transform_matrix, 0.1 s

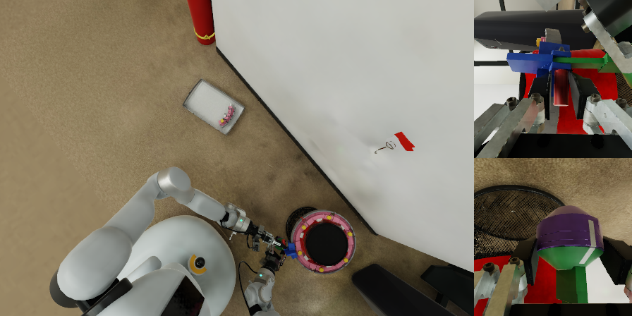R 324 -235 113, 68 7 -73, -4 100 6, 58. L 328 -225 212, 37 -93 -4, -4 3 -100, 22. Camera 382 164 1267, 4 5 -100, 76 -65 0
right matrix: -0.732 -0.040 0.680 0.324 0.008 0.998 0.068 -0.235 -0.681 0.055 -0.730 0.113; gripper: 0.058
left matrix: -0.927 -0.035 0.373 0.328 -0.374 0.028 -0.927 -0.225 0.022 -0.999 -0.039 0.212; gripper: 0.022

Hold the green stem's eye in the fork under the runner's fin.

right matrix: -0.734 -0.037 0.678 0.323 0.008 0.998 0.063 -0.238 -0.679 0.052 -0.732 0.112; gripper: 0.045
left matrix: -0.927 -0.036 0.374 0.328 -0.375 0.028 -0.927 -0.225 0.022 -0.999 -0.040 0.212; gripper: 0.030
